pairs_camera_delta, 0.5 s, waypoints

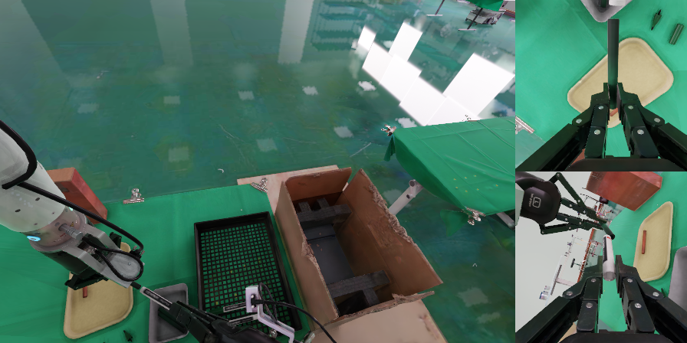R -170 293 487, -91 -30 29, 17 38 91, 13. L -335 233 527, -15 62 77, -37 68 -62, 9. Camera 778, 7 -65 -75

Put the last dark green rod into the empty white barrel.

R: position x=+0 y=+0 z=+0 rotation rx=-0.1 ry=+0.0 rz=+0.0 grip=-13 | L: position x=+5 y=-6 z=-5 rotation rx=-0.1 ry=+1.3 rz=+1.4 grip=-9
